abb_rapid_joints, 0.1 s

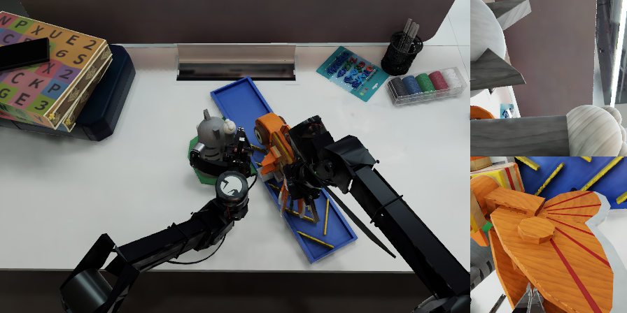R joints 29 99 96 -66 -5 103, 339 -98 174, 23 25 -94, -92 -26 -30, 0. L joints -46 111 65 46 -41 -82, 455 7 199, 100 -7 -4, 3 -13 99, 0. Camera 5 1 938, 47 2 -88, 0 -100 -2
T_ROB_R: MoveAbsJ [29.4,98.6,95.7,-66.0,-4.9,102.6], vmax, fine, tool0;
T_ROB_R: g_MoveTo 0.0;
T_ROB_L: MoveAbsJ [-45.5,110.8,65.0,45.7,-40.7,-82.3], vmax, fine, tool0;
T_ROB_L: g_MoveTo 0.0;

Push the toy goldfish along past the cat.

T_ROB_R: MoveAbsJ [29.5,98.8,95.8,-65.8,-5.4,102.7], vmax, fine, tool0;
